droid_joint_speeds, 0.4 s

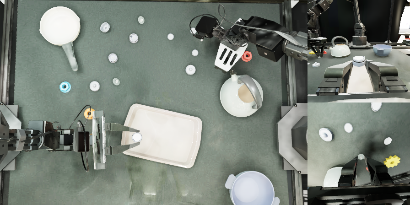R joints -44 12 28 -1 48 -14, 242 -224 13, 1 0 -100, 87 -49 0, 18. L joints -2 27 59 -1 -90 1, 1 42 96, 1 -100 8, -100 -1 0, 24. Camera 7 17 856, 11 -3 -99, 0 -100 3

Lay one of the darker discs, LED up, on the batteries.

[0.01, -0.01, -0.03, 0.00, 0.06, 0.00, 0.66, 0.00, 0.00, 0.00, 0.00, 0.00, 0.00, 0.70]
